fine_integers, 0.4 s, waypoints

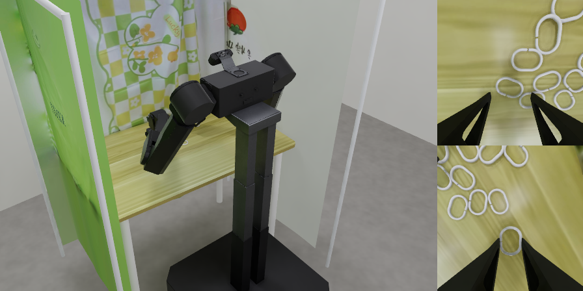R 604 -144 45, 20 28 -94, 83 -56 1, 37. L 579 88 28, 17 -6 -98, -8 -100 4, 69. Base. Camera -985 940 1216, 65 -51 -56, -61 -79 0
60392,-14382,4455,-26018,-13780,-4698,3703,57911,8758,2780,30752,-1219,2708,6906,0,0,0

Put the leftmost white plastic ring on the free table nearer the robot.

60408,-14388,4469,-26032,-13776,-4721,2716,57980,8559,2549,31181,1768,919,6872,-1,-1,0
